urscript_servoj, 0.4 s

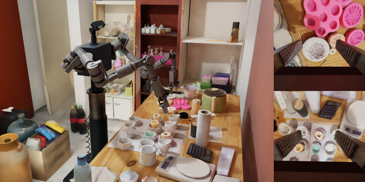R joints -35 42 64 -87 67 90 28, 630 -379 228, 39 6 -92, 15 -99 0, 79. L joints 31 96 -92 -75 -20 121 -18, 528 310 79, 7 -10 -99, -21 -97 8, 81. Camera 932 -1741 851, -32 88 -34, 94 34 0
servoj([-0.6180, 0.7296, 1.1223, -1.5156, 1.1684, 1.5732, 0.4873]) # right
rq_move(5) # right
servoj([0.5403, 1.6752, -1.6110, -1.3052, -0.3425, 2.1073, -0.3081]) # left
rq_move(0) # left

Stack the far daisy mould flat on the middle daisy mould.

servoj([-0.6158, 0.7387, 1.1154, -1.5119, 1.1616, 1.5752, 0.4833]) # right
rq_move(0) # right
servoj([0.3853, 1.7323, -1.5300, -0.9139, -0.3150, 1.7638, -0.2011]) # left
